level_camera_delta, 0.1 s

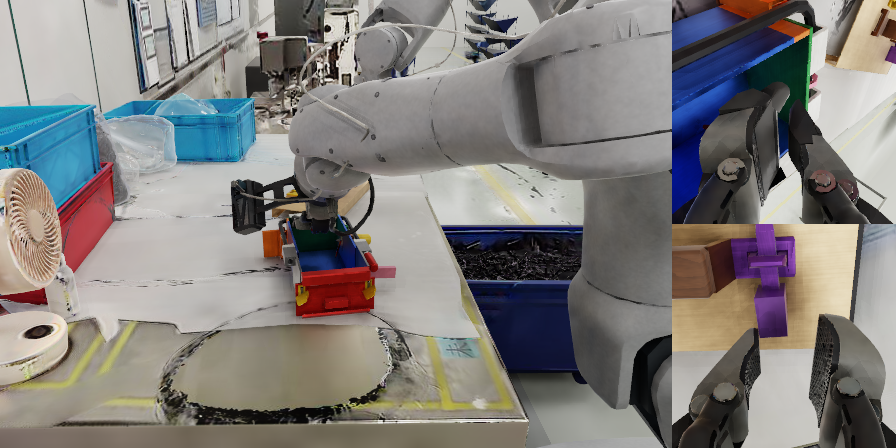R 35 344 1147, -22 97 10, 38 0 92, 28. L -35 321 820, -14 67 73, -13 -75 65, 0. Camera 400, 0 38 93, 100 0 0

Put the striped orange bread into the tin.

R505473541497514499501 L500500500500500500500
